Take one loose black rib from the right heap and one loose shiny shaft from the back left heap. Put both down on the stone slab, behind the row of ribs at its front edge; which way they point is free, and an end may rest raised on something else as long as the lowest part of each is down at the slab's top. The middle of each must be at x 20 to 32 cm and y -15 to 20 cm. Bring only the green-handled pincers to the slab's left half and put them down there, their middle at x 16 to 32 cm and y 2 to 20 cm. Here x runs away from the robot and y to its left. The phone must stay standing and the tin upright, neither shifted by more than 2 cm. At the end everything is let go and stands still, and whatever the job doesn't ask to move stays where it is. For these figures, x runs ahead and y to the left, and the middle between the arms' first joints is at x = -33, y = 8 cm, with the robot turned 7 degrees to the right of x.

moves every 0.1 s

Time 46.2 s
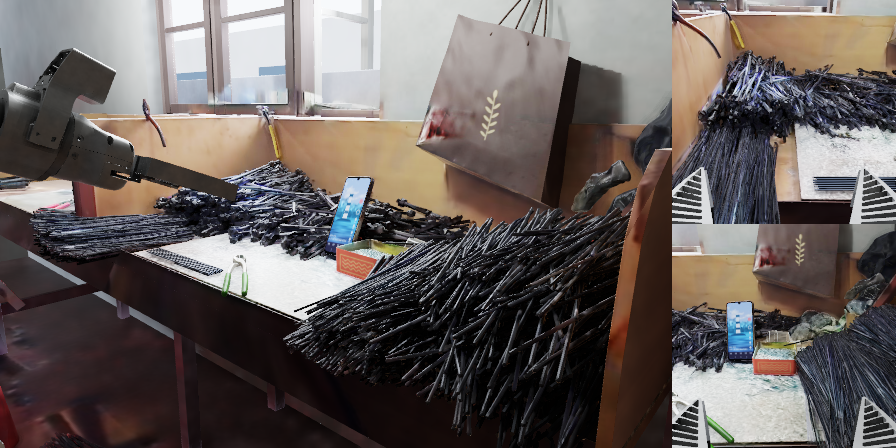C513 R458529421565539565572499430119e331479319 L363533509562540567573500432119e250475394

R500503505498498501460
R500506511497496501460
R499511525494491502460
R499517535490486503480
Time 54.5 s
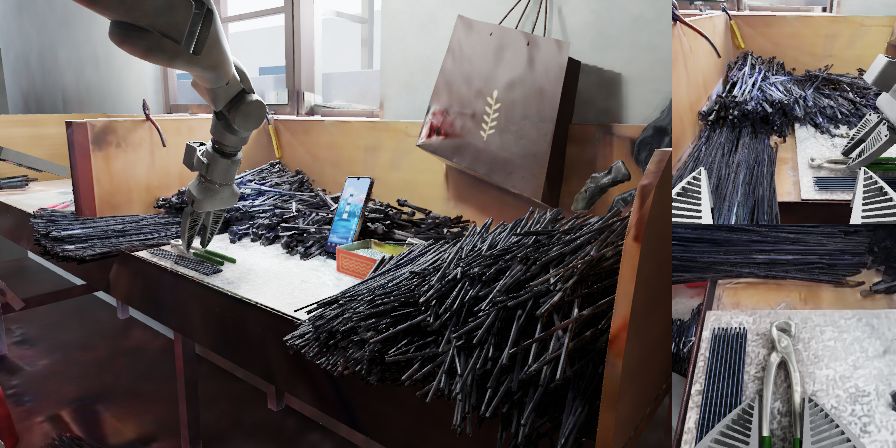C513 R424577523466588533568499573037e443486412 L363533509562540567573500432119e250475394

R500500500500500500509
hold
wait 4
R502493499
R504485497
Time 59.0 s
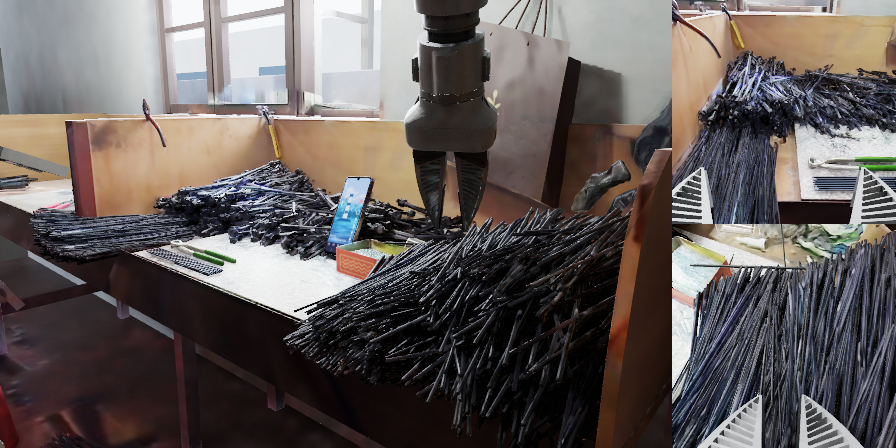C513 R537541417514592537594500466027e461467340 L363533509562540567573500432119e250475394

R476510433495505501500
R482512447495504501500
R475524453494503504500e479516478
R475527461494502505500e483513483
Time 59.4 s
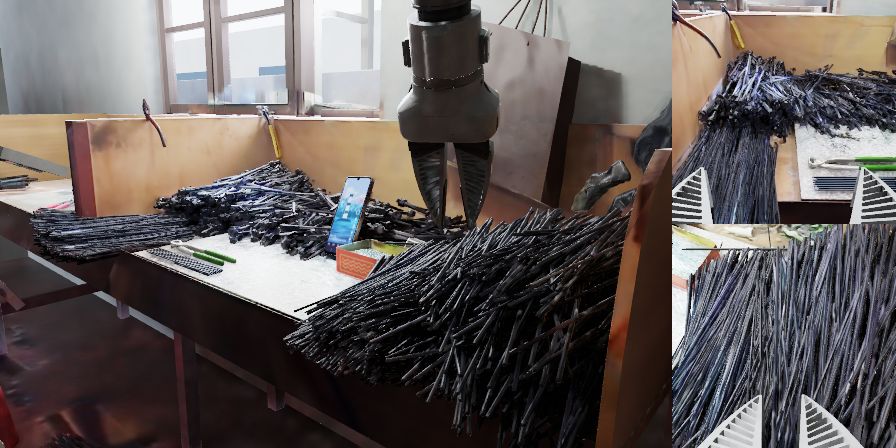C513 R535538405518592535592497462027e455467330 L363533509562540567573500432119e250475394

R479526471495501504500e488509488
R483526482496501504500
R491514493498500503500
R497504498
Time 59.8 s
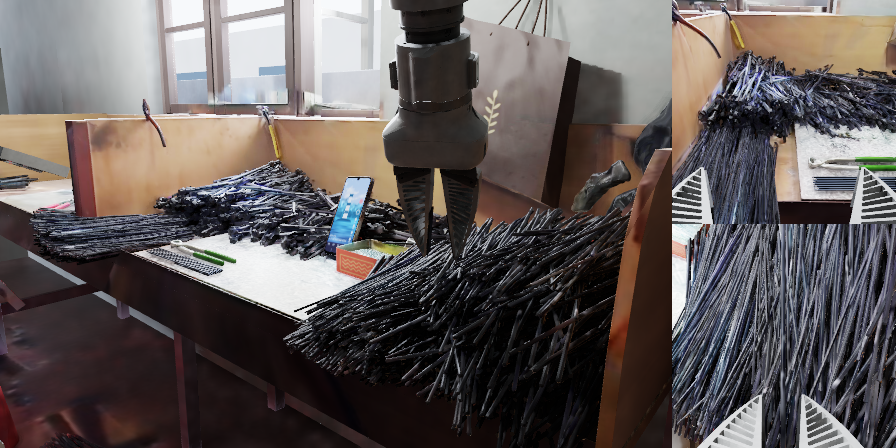C513 R530545399514594531592499462027e453469328 L363533509562540567573500432119e250475394

hold
R502498500
hold
hold
hold
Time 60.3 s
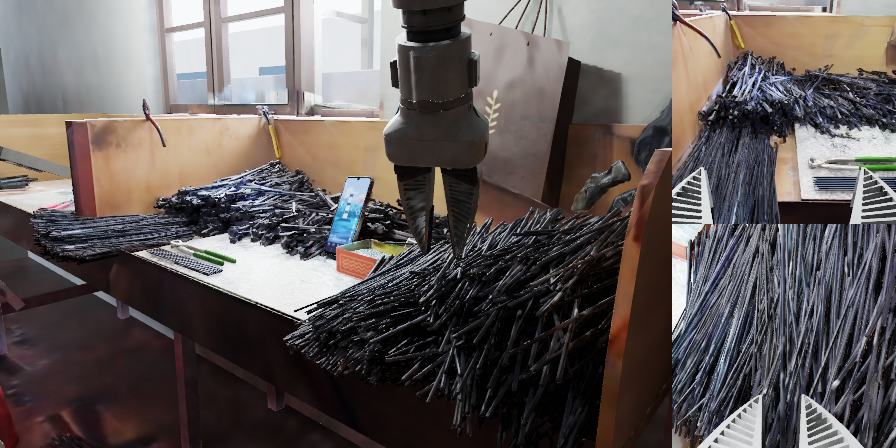C513 R530545399514594532592499462027e453469328 L363533509562540567573500432119e250475394

hold
hold
hold
R500502501500500500490
R501504501500501500490
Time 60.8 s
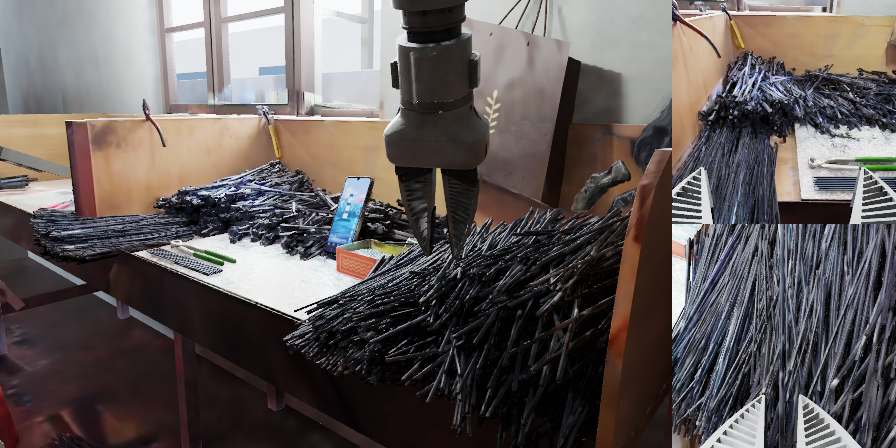C513 R531545399514594532592499462020e453469328 L363533509562540567573500432119e250475394

R501504502500501500494
R501505501e499516505
R501505501e499517505
R496507505
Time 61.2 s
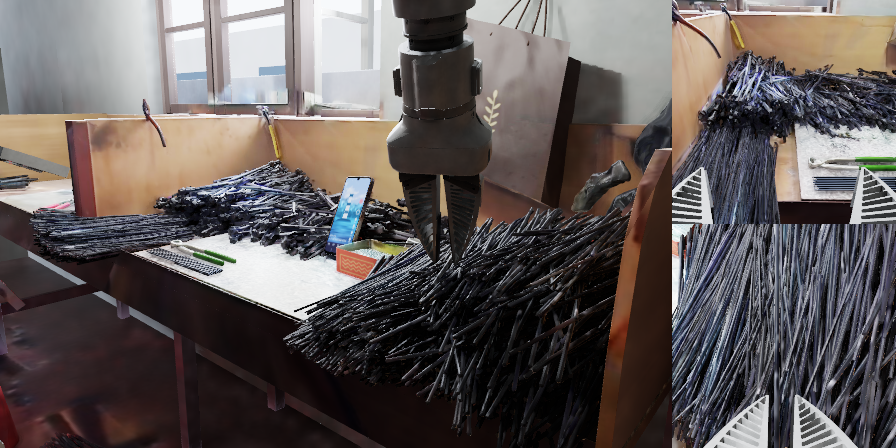C513 R532547399515594531592498461017e453473329 L363533509562540567573500432119e250475394

R498505504
R499505502
R499505502e498512504
R500506501e498514504
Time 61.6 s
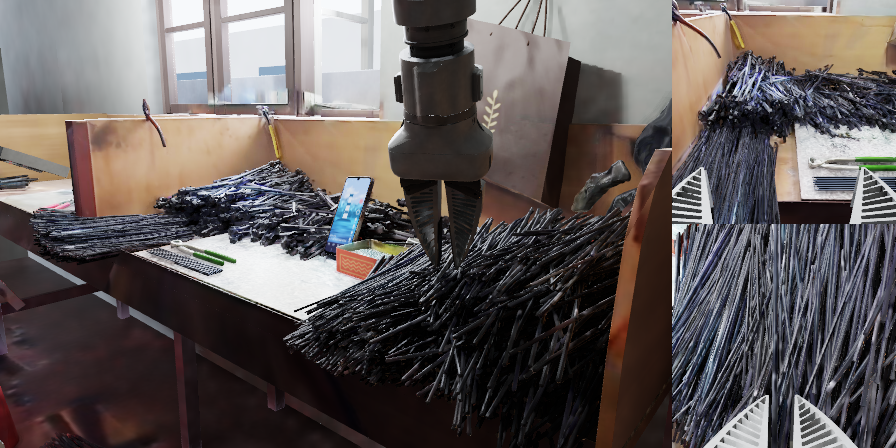C513 R532549399515594531592498461017e453476330 L363533509562540567573500432119e250475394

R496507505
R498506504
R499506502
R500505501
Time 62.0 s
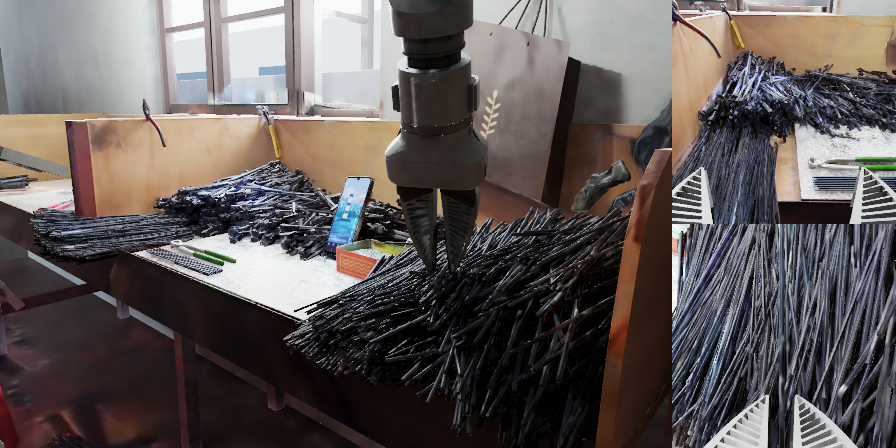C513 R531551400514594531592499461017e452478332 L363533509562540567573500432119e250475394

R501505501
R501505501e498510504
R501504502e498510504
R497504504
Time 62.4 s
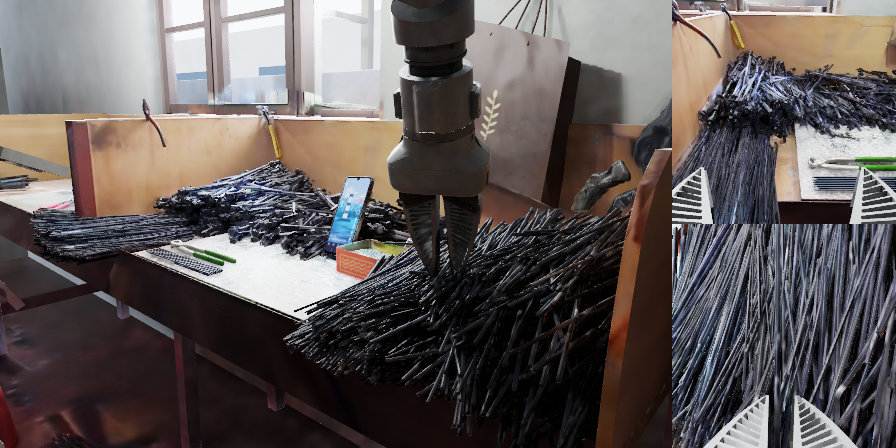C513 R532552400515594531592499461017e452481333 L363533509562540567573500432119e250475394

R498502502
hold
hold
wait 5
R500500500500500499483
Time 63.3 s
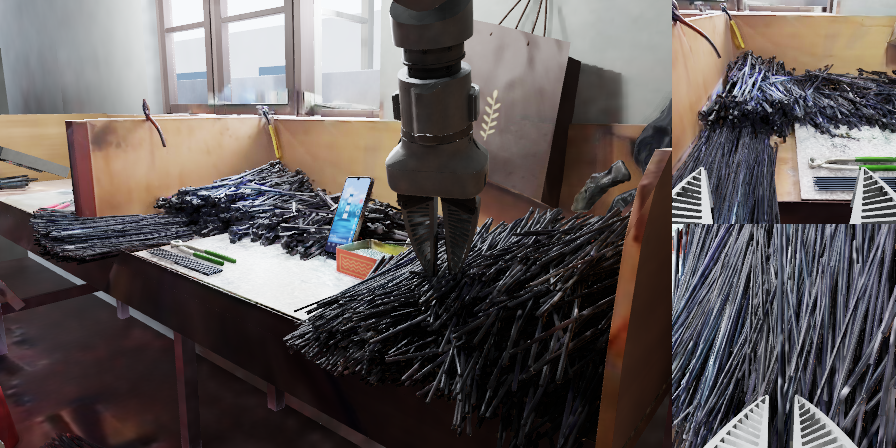C513 R532552401515594532592499461011e452481333 L363533509562540567573500432119e250475394

R500500500500500499483
R499502499
hold
hold
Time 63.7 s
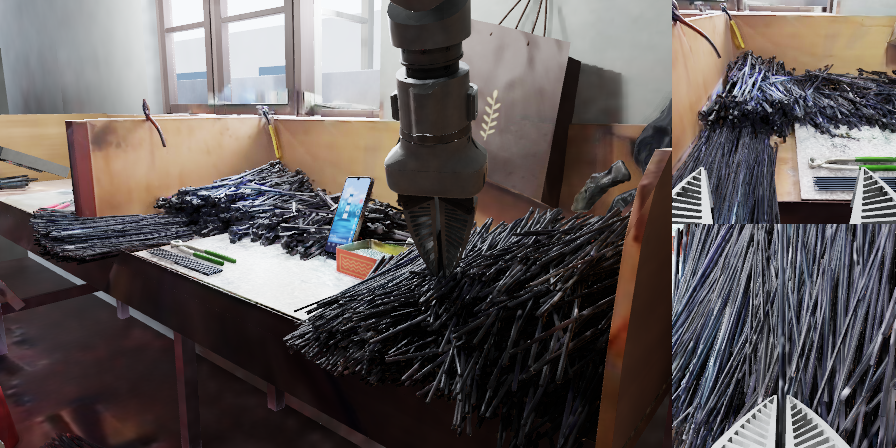C513 R531552401515594531592498461004e452481332 L363533509562540567573500432119e250475394

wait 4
R499492500500499500496
R499484501
R492476512501491500496
R486472522501484500496
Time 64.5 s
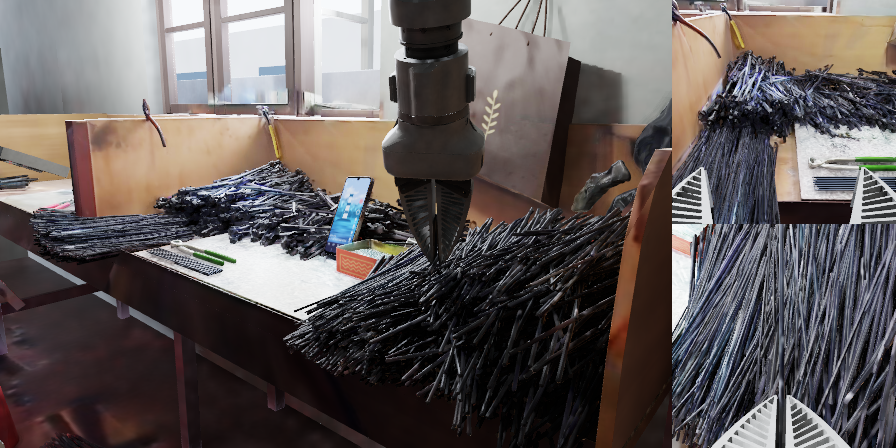C513 R529547403511594532595499468004e453478332 L363533509562540567573500432119e250475394

R482480534501476499496
R481487542501472498496
R481491548501470498496
R481492551502470499496
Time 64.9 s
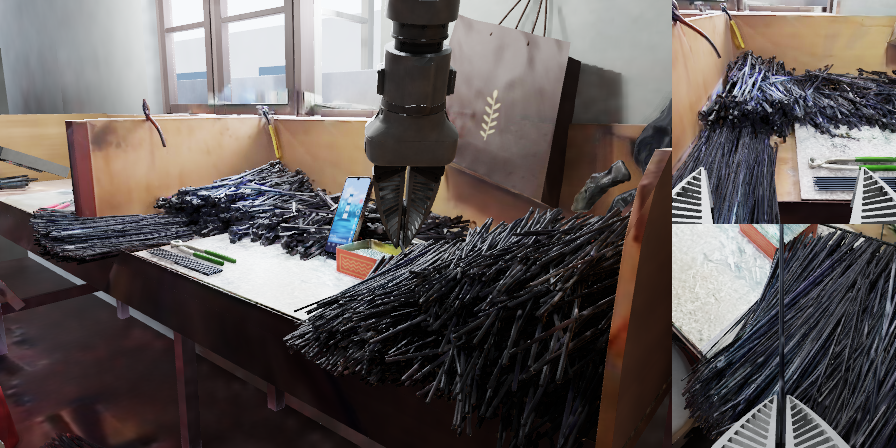C513 R519547417498595532600500506004e457476338 L363533509562540567573500432119e250475394

R480499559503472499496
R479506564502474498496
R479511566502476498496
R482511567502476498496
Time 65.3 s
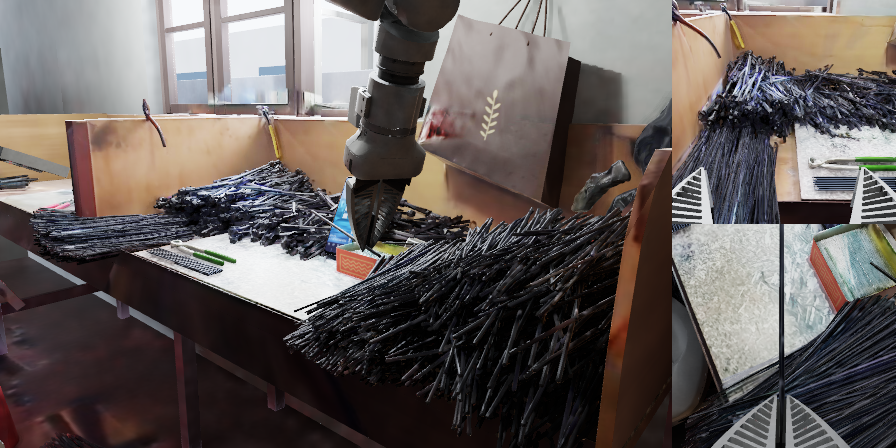C513 R508555438487595529592500540004e461479352 L363533509562540567573500432119e250475394

R480516565501476499496e512498553
R480514565502476499496
R483512560502480498496
R481517551500484498496
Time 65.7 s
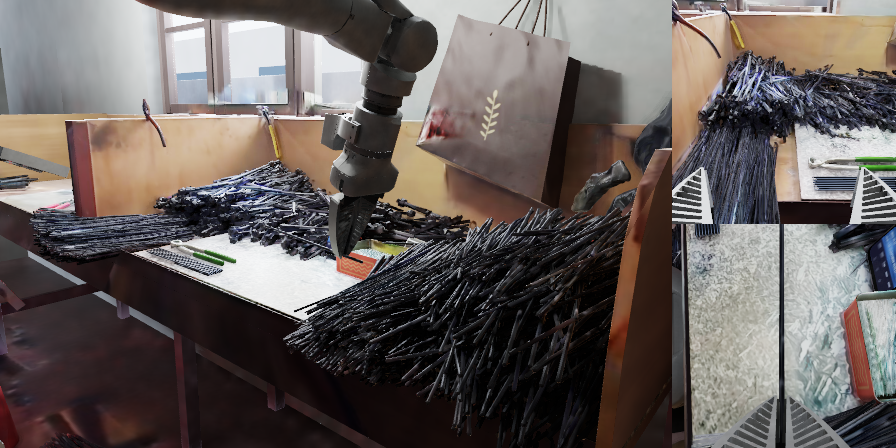C513 R500564459481595525577499564004e463480372 L363533509562540567573500432119e250475394

R479521542499487498496
R478522538498489498496e495499540
R485521526499493499496e496497528
R495513520501496499496
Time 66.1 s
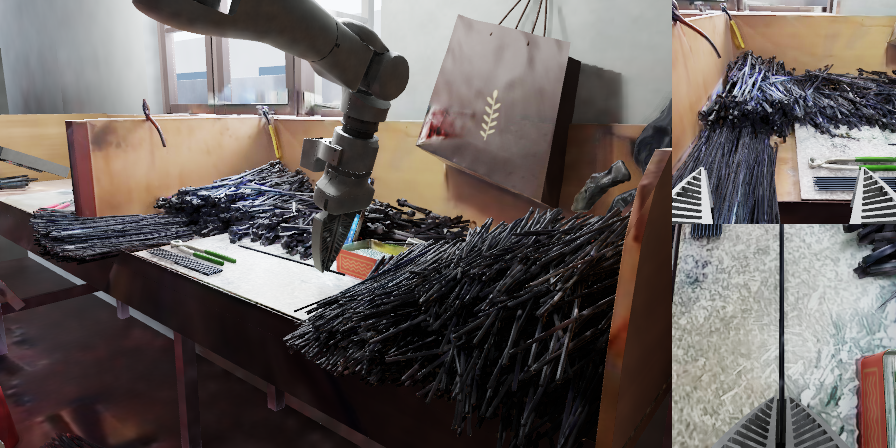C513 R493573470480596520568499573004e460481386 L363533509562540567573500432119e250475394

R498514509
R496516504
R498511500
R498505499e501498500
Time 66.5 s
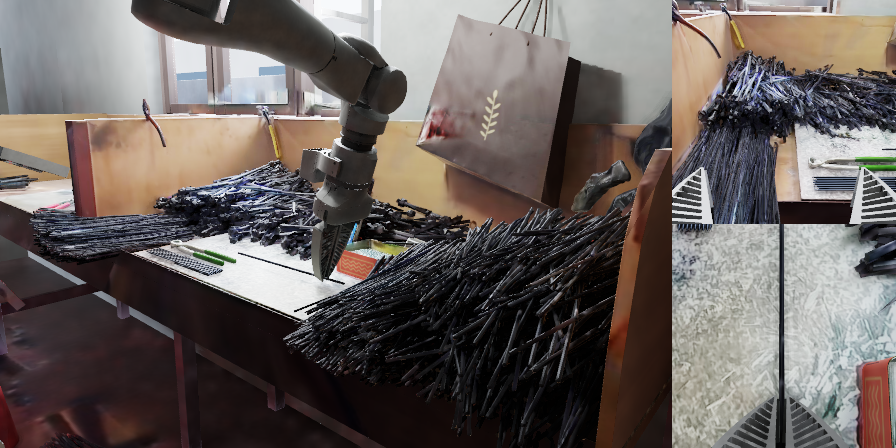C513 R493578472480596520568499573004e459482389 L363533509562540567573500432119e250475394

R499502500e502496498
R501497502
R502497502
R500498501
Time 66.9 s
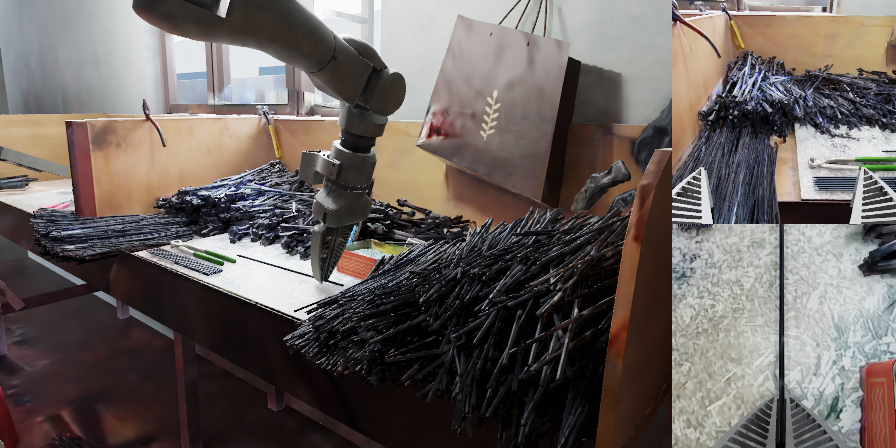C513 R493578472480596520568499574004e459482389 L363533509562540567573500432119e250475394

hold
hold
hold
hold
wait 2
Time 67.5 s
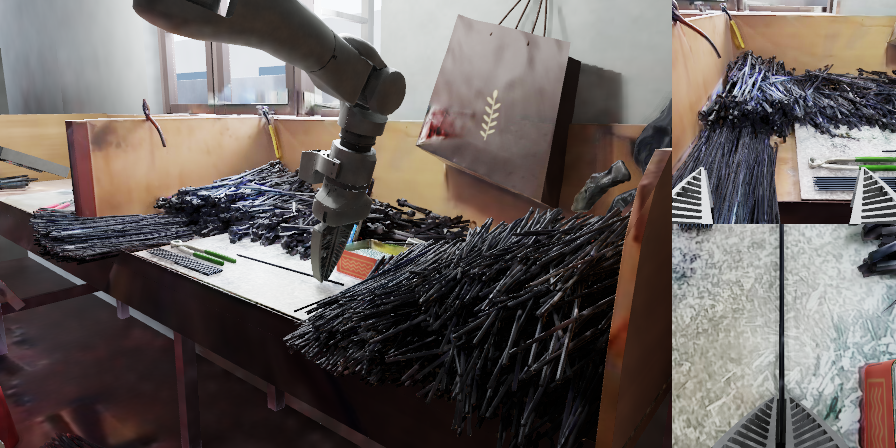C513 R493578472480596520567499574004e459482389 L363533509562540567573500432119e250476394

R500500500500500500515 L504500505500500501460
R500500500500500500515 L509500511500500502460
R500500500500500500512 L520499525501500503460
L529498536502501504460
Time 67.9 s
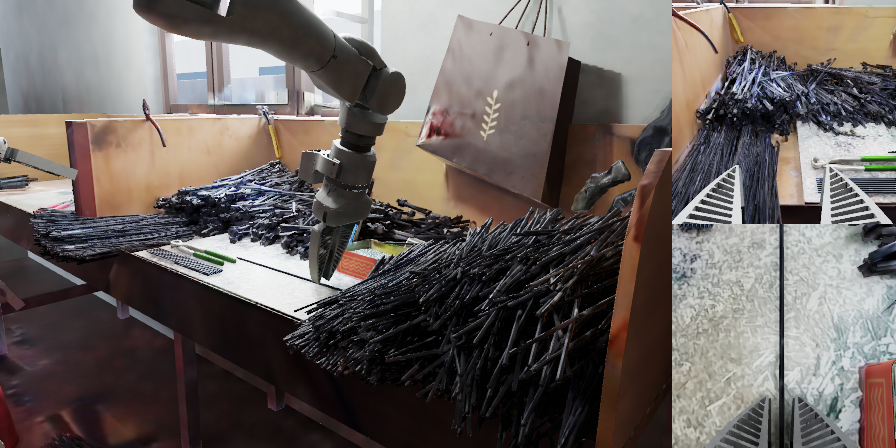C513 R493578472480596520567499574017e460481388 L368534515561543567573502432055e253488401

R501492498e506489494 L537495546504501505460
R502483497e509484490 L541493552504501506476
R510460494503503501500 L543492553503501506493
R509449487505505504500 L543491555504501506500
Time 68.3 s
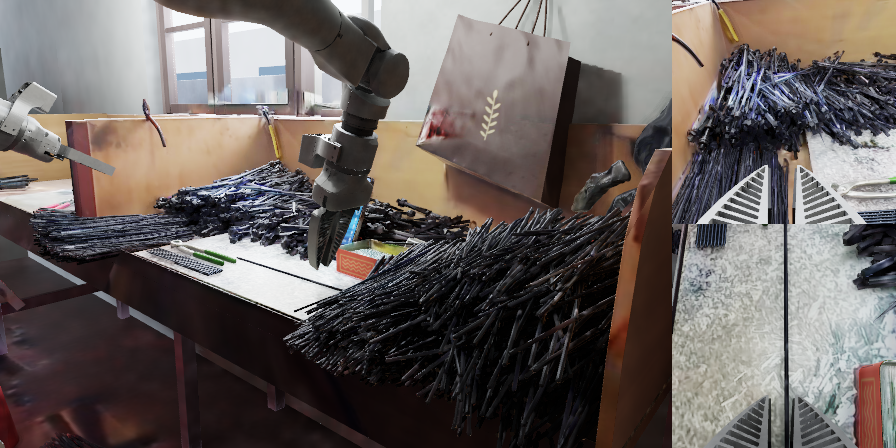C513 R492569470478595522568499573017e463476382 L382535533558547567572510431019e269515429

R507450476510508508500 L543492555504501506500
R505455470513511511500 L542493555504500506500
R505472471509509508500 L541493555504500506500
R505486479505506505500 L539494555503500506500
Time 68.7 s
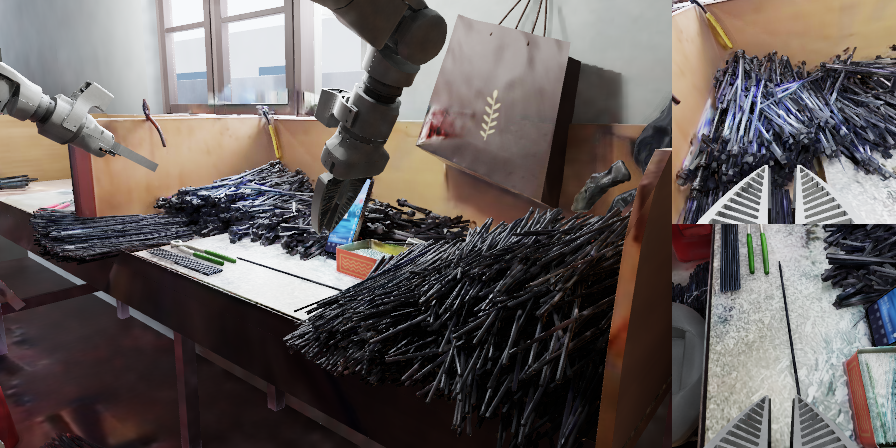C513 R494552462469587538576499565017e466472365 L398535553554550567569518430019e289522459

R501494492503503502500e501492486 L537497557503500508500
R501499496e502491493 L536499557504501510500
R504495502 L533501558504501511500
R504496503 L531503559504500511500
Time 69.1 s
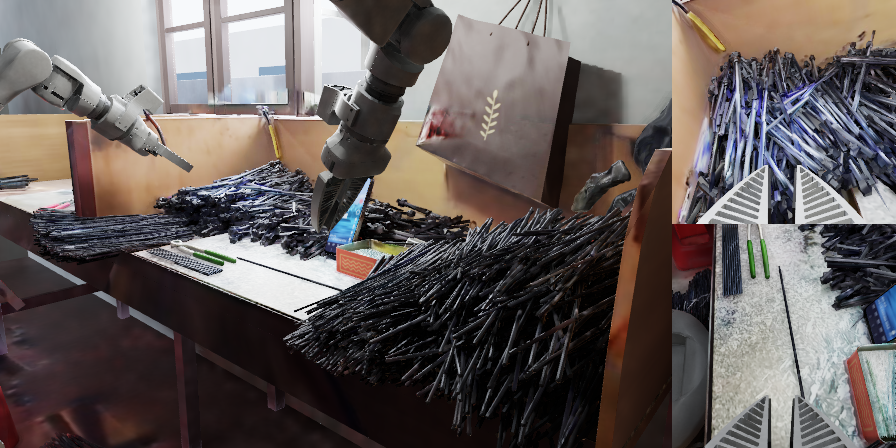C513 R494552460469586540577498563017e466470361 L412539574548556568564530430019e305515482

L529506559504499511500
L529507559503499511500
L524509554499498509500
Re502492501 L519509550496496508500
